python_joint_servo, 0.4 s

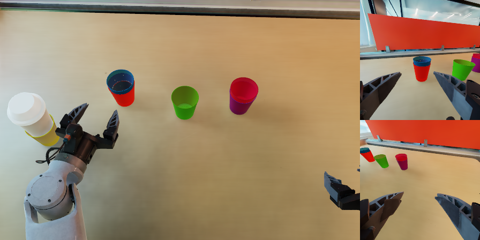R joints -119 -79 125 -134 -2 49 49, 350 -312 143, 77 20 -60, 25 -97 -1, 79. L joints 95 -87 -110 -93 1 6 -34, 523 273 98, 96 -23 -15, -23 -97 0, 78. Camera 102 48 813, 49 2 -87, 3 -100 0
right.servo_j([-2.072, -1.384, 2.188, -2.336, -0.041, 0.861, 0.858])
right.gripper.move(0.079)
left.servo_j([1.652, -1.520, -1.920, -1.625, 0.010, 0.096, -0.591])
left.gripper.move(0.078)

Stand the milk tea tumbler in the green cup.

left.servo_j([1.802, -1.539, -2.009, -1.792, -0.031, 0.137, -0.604])
left.gripper.move(0.079)
